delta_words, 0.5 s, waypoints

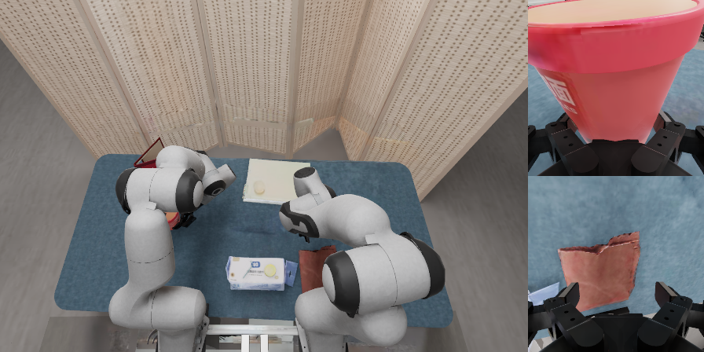R 225 1130 407, 27 90 -34, 96 -27 4, 85. L -376 1210 520, -78 42 -46, -51 1 86, 81. Camera 1261, 1 86 52, 100 -1 0

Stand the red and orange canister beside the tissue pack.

R right 1 up 1 away 1 tipaway 0 L right 110 up 5 near 108 tipaway 1 ccw 34 close 31
